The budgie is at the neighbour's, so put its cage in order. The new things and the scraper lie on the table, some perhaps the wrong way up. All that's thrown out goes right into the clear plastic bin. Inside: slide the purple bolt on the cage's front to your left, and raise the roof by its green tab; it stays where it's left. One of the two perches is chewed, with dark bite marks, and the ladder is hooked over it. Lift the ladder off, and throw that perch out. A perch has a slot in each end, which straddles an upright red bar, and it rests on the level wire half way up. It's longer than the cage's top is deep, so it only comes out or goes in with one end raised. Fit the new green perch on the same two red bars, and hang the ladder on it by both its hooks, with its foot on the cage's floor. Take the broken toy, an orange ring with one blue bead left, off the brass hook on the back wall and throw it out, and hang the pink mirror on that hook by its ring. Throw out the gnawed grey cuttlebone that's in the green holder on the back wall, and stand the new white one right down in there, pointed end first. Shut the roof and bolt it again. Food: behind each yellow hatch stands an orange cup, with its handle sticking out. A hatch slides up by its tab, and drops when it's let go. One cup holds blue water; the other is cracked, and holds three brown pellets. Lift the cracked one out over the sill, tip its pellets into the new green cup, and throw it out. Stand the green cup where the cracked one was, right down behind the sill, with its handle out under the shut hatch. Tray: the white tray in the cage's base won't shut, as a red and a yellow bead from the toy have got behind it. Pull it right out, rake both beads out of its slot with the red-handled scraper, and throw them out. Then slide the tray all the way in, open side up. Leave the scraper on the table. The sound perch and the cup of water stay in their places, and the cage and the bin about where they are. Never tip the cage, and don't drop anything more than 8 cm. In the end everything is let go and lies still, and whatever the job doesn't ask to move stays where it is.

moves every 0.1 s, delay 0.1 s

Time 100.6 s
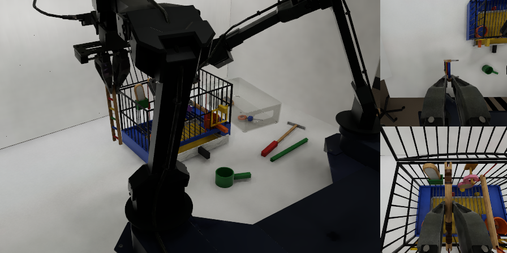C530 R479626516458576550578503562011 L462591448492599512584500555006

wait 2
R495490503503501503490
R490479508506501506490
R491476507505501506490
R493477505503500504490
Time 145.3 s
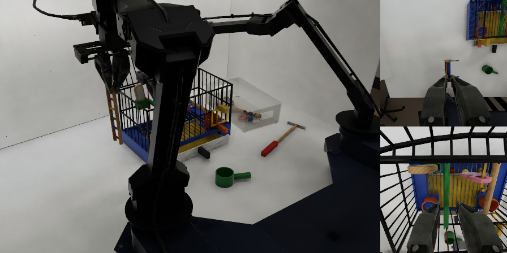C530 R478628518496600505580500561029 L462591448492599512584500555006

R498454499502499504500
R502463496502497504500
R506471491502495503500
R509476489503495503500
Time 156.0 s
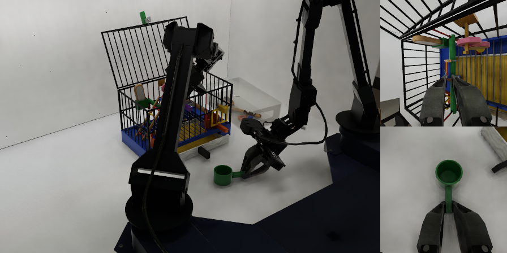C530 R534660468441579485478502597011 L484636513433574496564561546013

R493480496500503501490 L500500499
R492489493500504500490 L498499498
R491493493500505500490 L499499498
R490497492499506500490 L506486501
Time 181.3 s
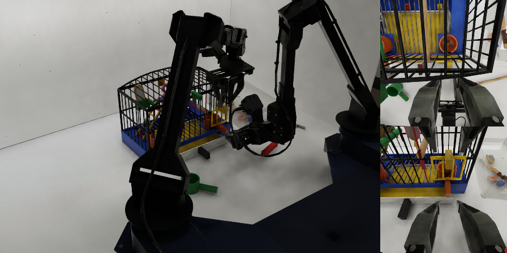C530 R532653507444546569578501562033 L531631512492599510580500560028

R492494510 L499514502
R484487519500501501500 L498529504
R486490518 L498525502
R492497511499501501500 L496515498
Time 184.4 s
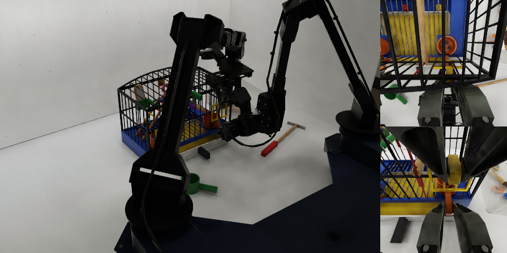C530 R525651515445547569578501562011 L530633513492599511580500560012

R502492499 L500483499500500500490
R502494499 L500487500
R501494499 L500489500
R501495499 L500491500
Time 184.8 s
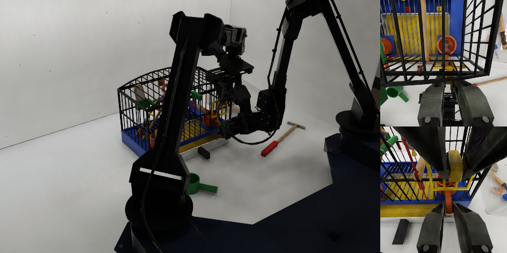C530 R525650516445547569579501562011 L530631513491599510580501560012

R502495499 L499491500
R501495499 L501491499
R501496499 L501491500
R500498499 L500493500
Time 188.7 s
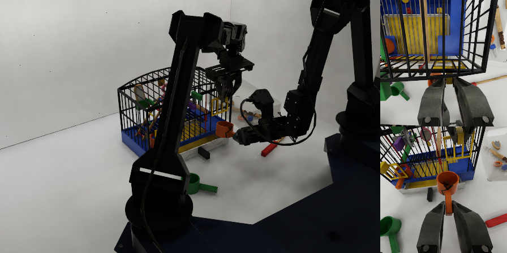C530 R532644487440555559578522559011 L530629513491599511580501559012

R482494469485500505490
R480493467484499505490
R482493470486499504490
R480492468485498504490
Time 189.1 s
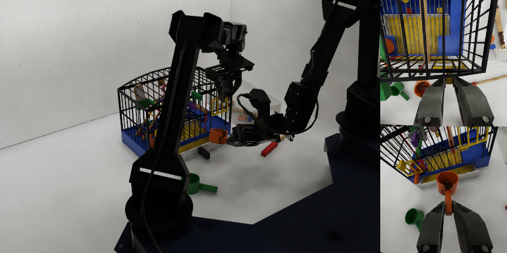C530 R528642478437560550576535554011 L530629513491599511580501559012

R477491466483498505490
R481493471486499504490
R480492470485499504490
R477491467483498504490
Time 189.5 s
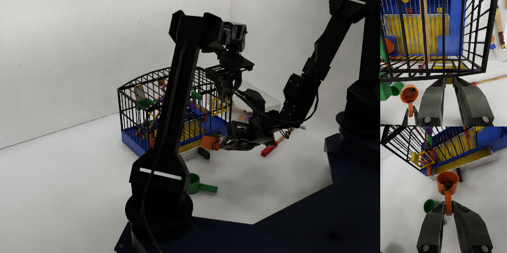C530 R522640469434565539574547548011 L530629513491599511580501559012

R479492471485498504490
R479491470484498503490
R478490468482498503490
R481491474485499503490
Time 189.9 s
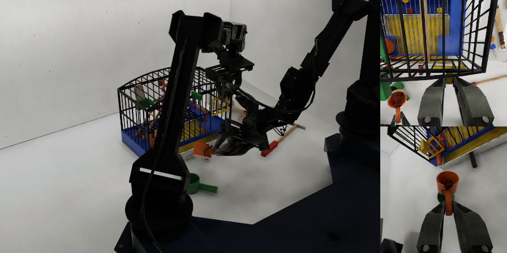C530 R517639460431568525572557540011 L530629513491599511580500559012

R483496478486499501490
R483499479487500500490
R484501480487500499490
R486502486490500499490
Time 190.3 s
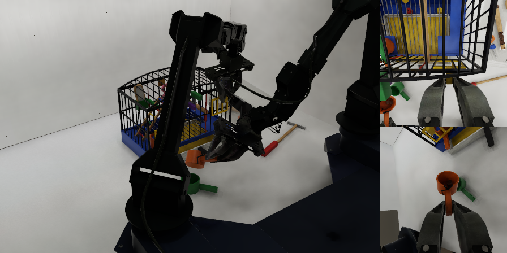C530 R512638452430571512570564531011 L530629513491599511580500559012

R488504491491501499490
R490504492492501499490
R491505493493500499490
R490503493493500499490
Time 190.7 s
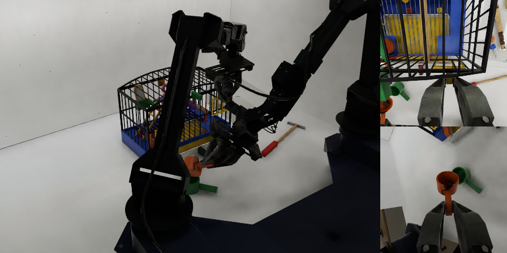C530 R510639448431573505571566524011 L530629513491599511580500559012

R490503493493500499490
R490503493493501499490
R490502495494501500490
R492502497497500500490
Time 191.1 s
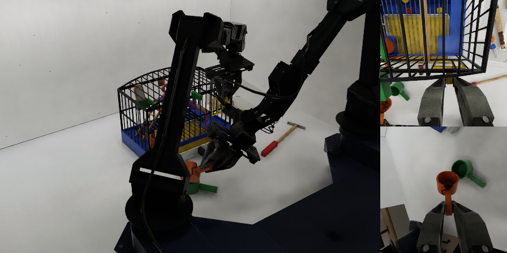C530 R509641445432574499572567517011 L530629513491599511580500559012

R493501500
R494501501
R494500502
R493500502
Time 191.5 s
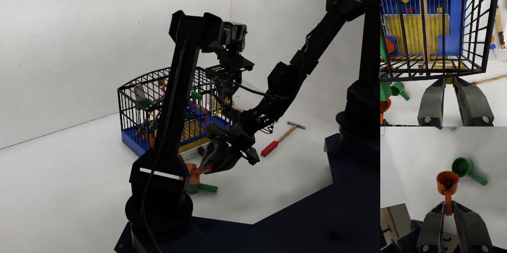C530 R509641444432574498572567517011 L530629513491599511580500559012

R495501501
R497501500
hold
hold
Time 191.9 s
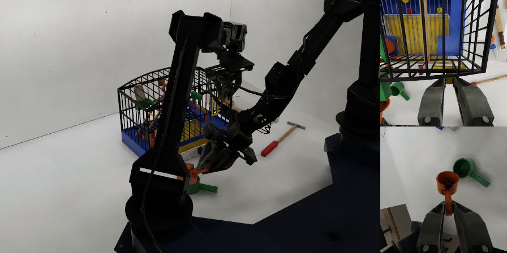C530 R507641445432574498572567517011 L530629513491599511580500559012

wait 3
R503500503497501500490
R505499505494501501490
R506499506492501501490
R506499505494499502490
R505499504495498501490
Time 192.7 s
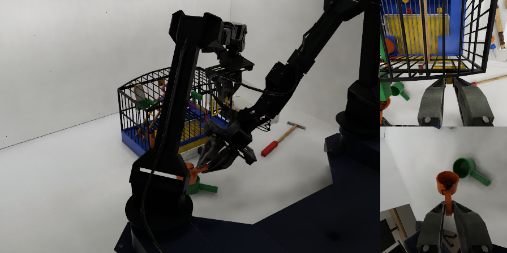C530 R507641446431572493571570508011 L530629513491599511580500559012

R506500503496498501490
R506500504497499501490
R505499503497499501490
R504499503496499501490
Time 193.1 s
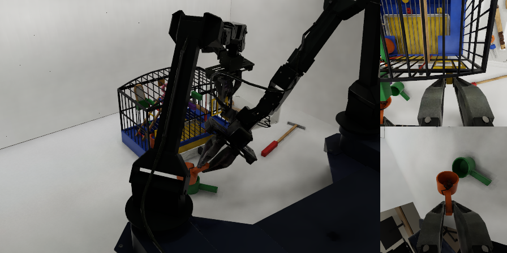C530 R508641447430570489570571504011 L530629513491599511580500559012

R505500504497498500490
R504499504497498501490
R505499504497499501490
R505500503496499502490
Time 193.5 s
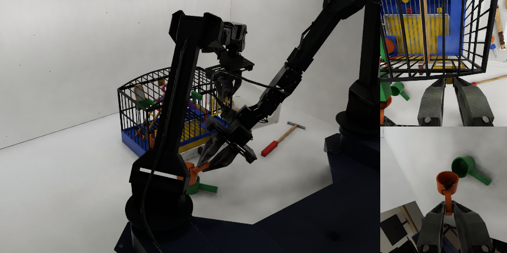C530 R508642448429569485570571501011 L530629513491599511580500559012

R505500504495499502490
R505502504495498501490
R507506505495498500490
R507506505492498500490
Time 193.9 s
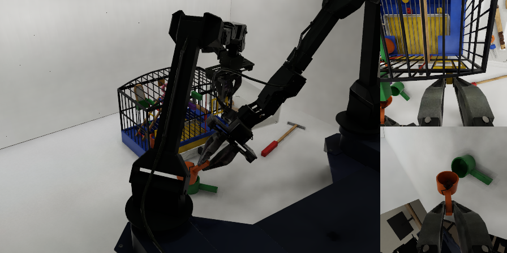C530 R508642449428566479568573494011 L530629513491599511580500559012

R508506505490498501490
R508504508487498502490
R508503509483499503490
R509502510481499503490
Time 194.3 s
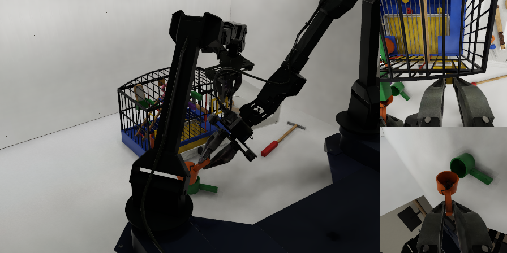C530 R508642451426560470566573484011 L530629513491599511580500559012

R509501510479498503490
R510502510478498503490
R510502510477499503490
R507501510477499504490
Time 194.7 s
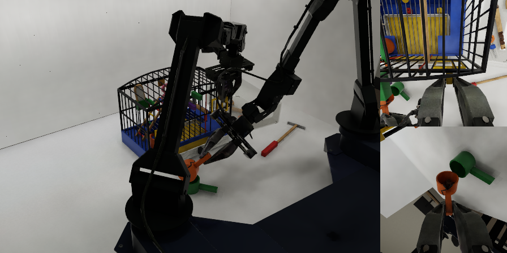C530 R509643456423547456562571466011 L530629513491599511580500559012

R504500510478499504490
R503499506485500503490
R501499506486500503490
R502501505485500503490
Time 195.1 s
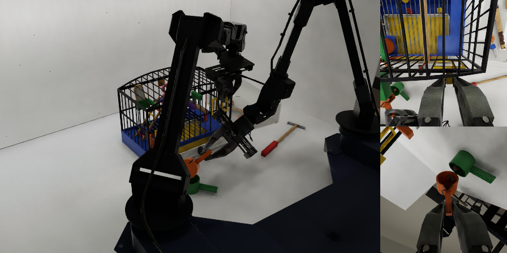C530 R510643459421532447559565451011 L530629513492599511580500559012

R503501507485500503490
R503501508485501502490
R503501506486500502490
R503501506486500502490
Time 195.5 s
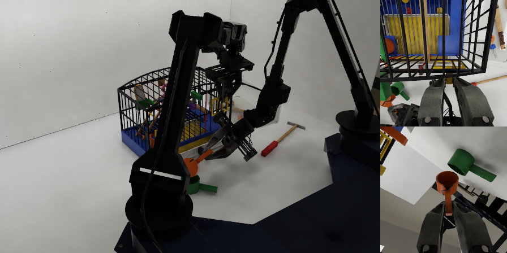C530 R511645461420518442556557440011 L530629513492599511580500559012

R503501505488500501490
R502500502493500501490
R501499499497500500490
R501498499
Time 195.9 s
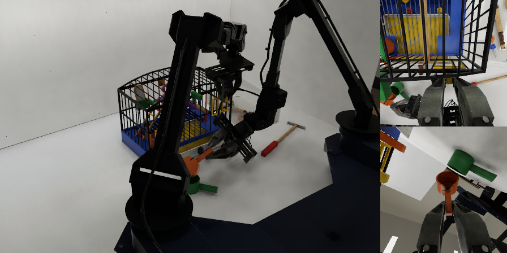C530 R511646463420512441555552435011 L530629513492599511580500559012

R501498498
R501499498
hold
hold
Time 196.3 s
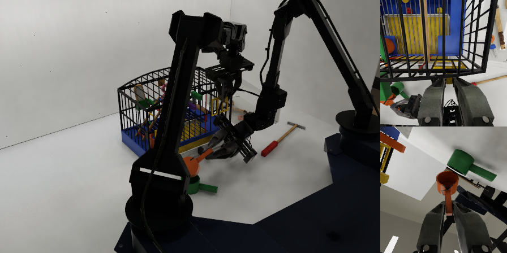C530 R511646463420512441556552435011 L530629513492599511580500559012

R501498499
R502498498
R501498499
R501499499
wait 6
R502486499
R505472500
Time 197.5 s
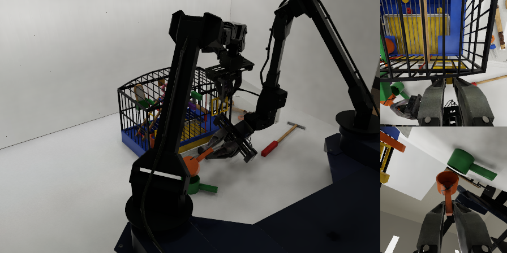C530 R511644463420511441555551434011 L530629513492599511580500559012

R507474503502501500490
R508485508504501499490
R511494514506502498490
R513497519508503498490
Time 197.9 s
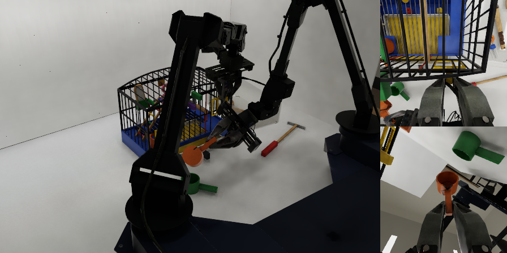C530 R514636463420514441556554437011 L530629513492599511580500559012

R519499526511504498490
R524500531514505497490
R524501529513504497490
R525501529514505497490
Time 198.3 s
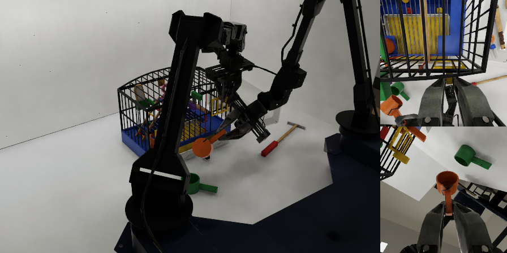C530 R521635472418524448555561442011 L530629513492599511580500559012

R527501529515504497490
R525501529514505497490
R525501531515505497490
R527501532516505497490
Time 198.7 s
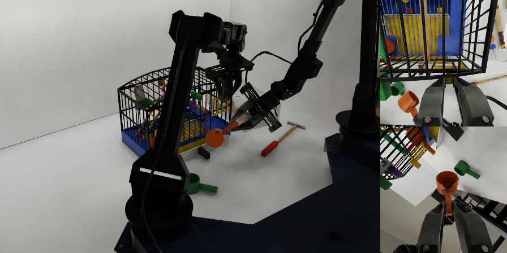C530 R530633481417534456554569451011 L530629513492599511580500559012

R523501528514505497490
R524501529514506496490
R526500530516505496490
R523501528514505497490
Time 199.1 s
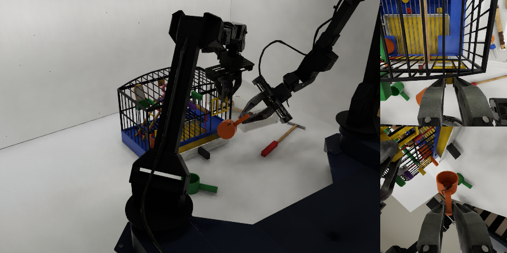C530 R539632490416544468554575462011 L530629513492599511580500559012

R523500529514506496490
R525500529514506495490
R522500527512505496490
R521499531512506496490
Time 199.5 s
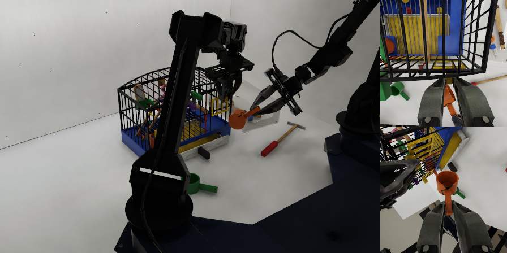C530 R547630500416551481555579472011 L530629513492599511580500560012

R521498534514506496490
R519497532514505496490
R517496536514505496490
R515493542516505496490
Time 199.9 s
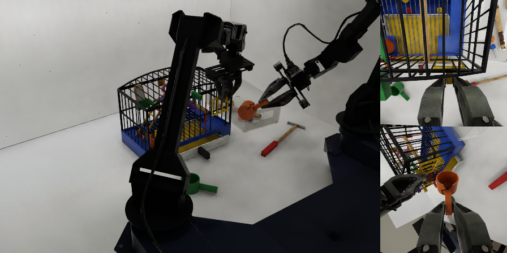C530 R554628508418557494557580482011 L530629513492599511580500560012

R512493540515505496490
R510495543515505496490
R507498547515505495490
R505499543512505495490
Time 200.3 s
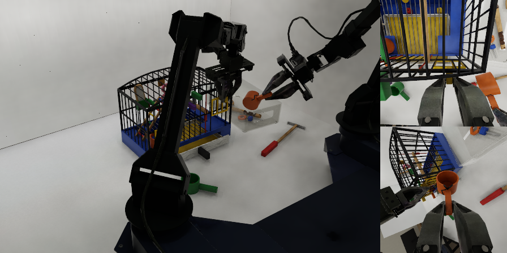C530 R557626520421560508560580494011 L530629513492599511580500560012

R502500545511505495490
R498500548513504495490
R496500549513504495490
R494503549512503495490
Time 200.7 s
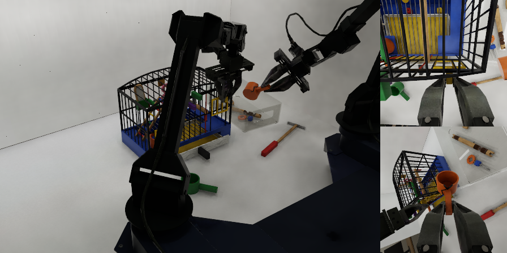C530 R558626531425563519564577502011 L530629513492599511580500560012

R492505548511503494490
R492507549511503494490
R492511544509503494490
R493515538507502495490
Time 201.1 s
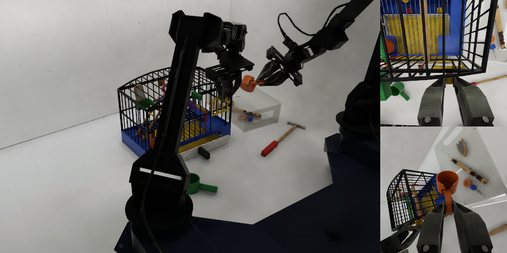C530 R556628547430565530570570511011 L530629513492599511580500560012

R494516527504502497490
R495515519503501498490
R497515512501501499490
R498517506500501499490
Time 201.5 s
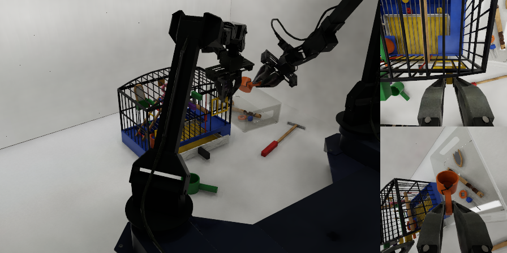C530 R555633552433566534573567514011 L530629513492599511580500560012

R499516506
R499517505
R500519505
R500520506
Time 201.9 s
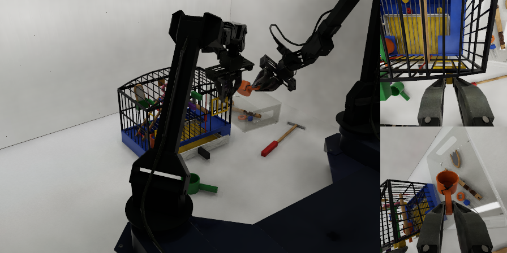C530 R555637553433566535573567514011 L530629513492599511580500560012

R500515505
R500513505
R500512505
R500513505
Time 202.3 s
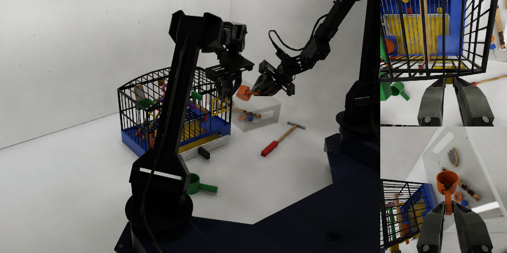C530 R555641554433566534573567514011 L530629513492599511580500560012

R501512506
R500512505500501500490
R500512505
R500510505
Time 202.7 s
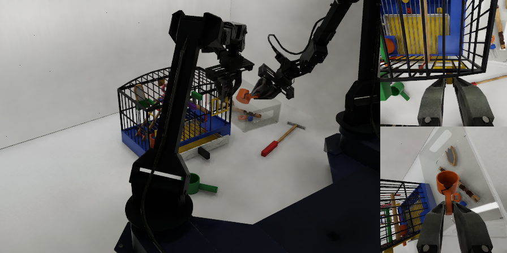C530 R555644554433566534573567514011 L530629513492599511580500560012

R500508504
R500506504
R500504504500501500516
R501504503500501499516
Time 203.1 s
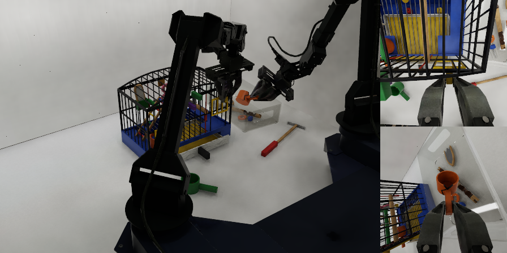C530 R555645554433566535573567514013 L530629513492599511580500560012

R500503503500501499513
R500504502
R499503502
R499502502
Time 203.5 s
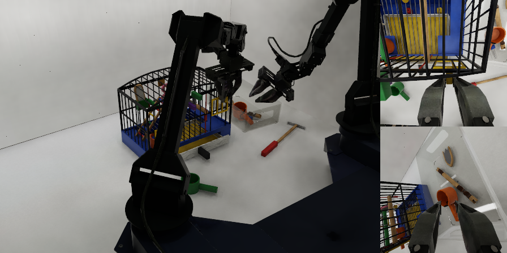C530 R556646554434567535574566512026 L530629513492599511580500560012

R499500502
hold
hold
hold
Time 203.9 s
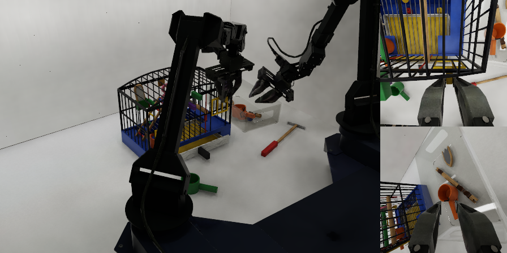C530 R555646555434567535574566513026 L530629513492599511580500560012

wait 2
R499486497502499501500
R496471495504498501500
R496473492504497501500
R498484489503497500500
R500493488502498500500
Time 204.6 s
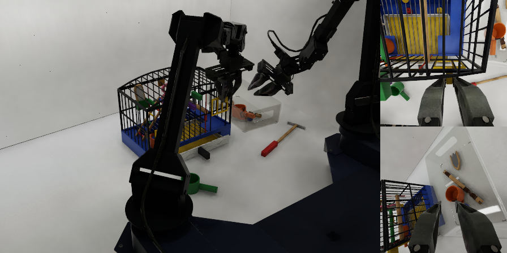C530 R554639554433564537573566518026 L530629513492599511580500560012

R500494487502499500500
R499493485504498501500
R498493482505497501500
R496493473507495501500
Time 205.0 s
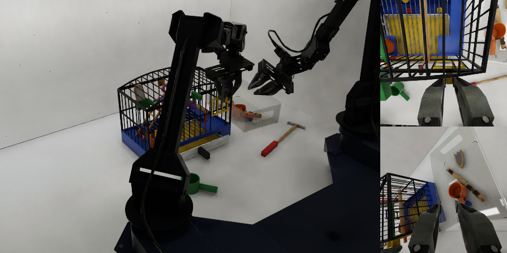C530 R553637551432563537572565523026 L530629513492599511580500560012

R494492465508493501500
R491495459509492502500
R490498457509492502500
R492500462506494503500
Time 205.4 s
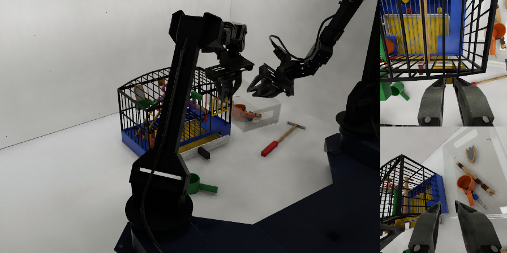C530 R550635540428558538569561538026 L530629513492599511580500560012

R492505462505494502500
R492509462505494500500
R492509464504494500500
R492511462504494499505
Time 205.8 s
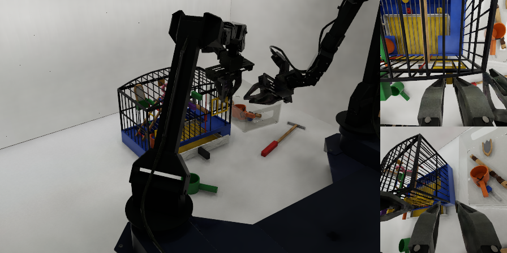C530 R546635528424553536564558550026 L530629513492599511580500560012

R491511460505494498505
R492509465504495498500
R493509465504494498500
R493510464505494497500
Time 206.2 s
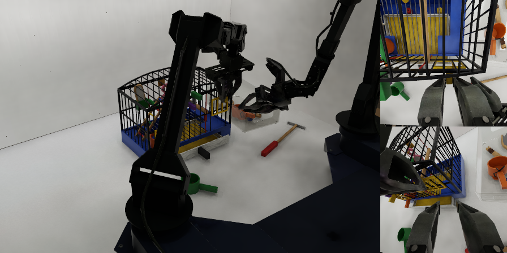C530 R541637516421552534560552560030 L530629513492599511580500560012

R496509471503495497500
R496509469504494497500
R495509467505494497500
R497508471504494497500
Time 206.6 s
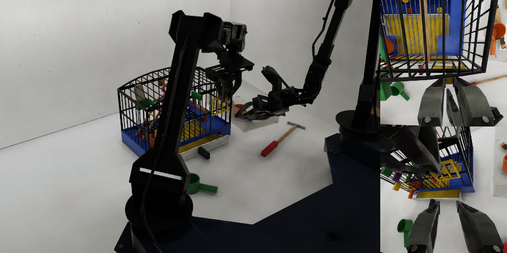C530 R536638506420551532556546569030 L530629513492599511580500560012

R494506472504494498500
R493507472506495498500
R492506474505494498500
R491506472505494498500
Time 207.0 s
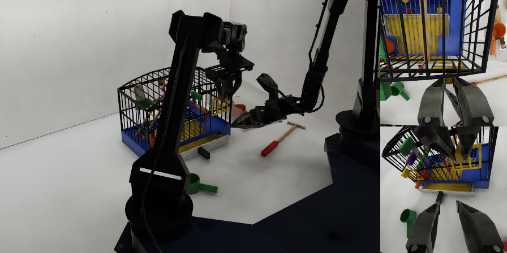C530 R532639495418551528550539577030 L530629513492599511580500560012

R491506472507495498500
R493505474506495499500
R493506471506495499500
R493506471507495498500
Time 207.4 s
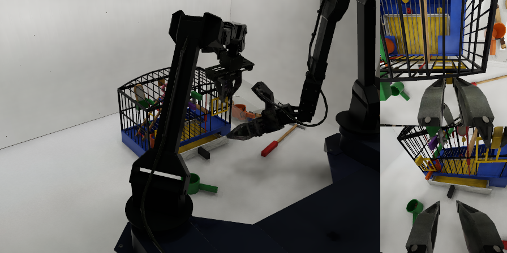C530 R528641485417550526545531584030 L530629513492599511580500560012

R494506472506495498500
R494506470507495498500
R493506469508496499500
R492505466508495499500
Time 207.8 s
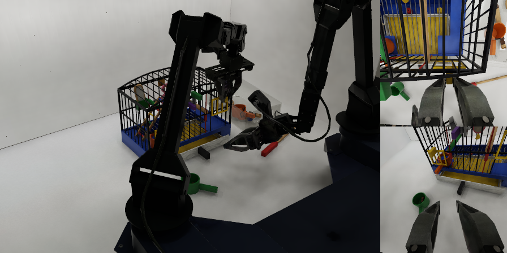C530 R525642475417550525540523589030 L530629513492599511580500560012

R492505466508495499500
R492505466509495499500
R492505467508496500500
R495504473506497500500
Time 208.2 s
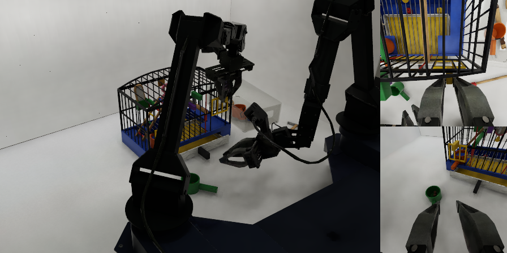C530 R521644460415548523532510594030 L530629513492599511580500560012

R495505480505498500500
R496506485505498500500
R496506487504498500500
R497505489503499500500
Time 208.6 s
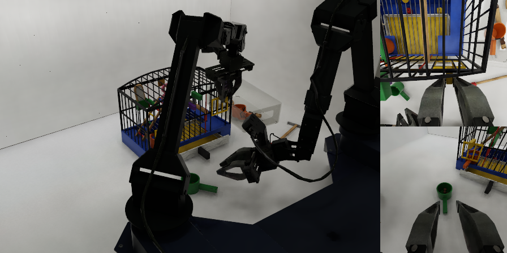C530 R519646453415547523528504596030 L530629513492599511580500560012

R498506495
R499507500
R499508503501501500500
R499504503
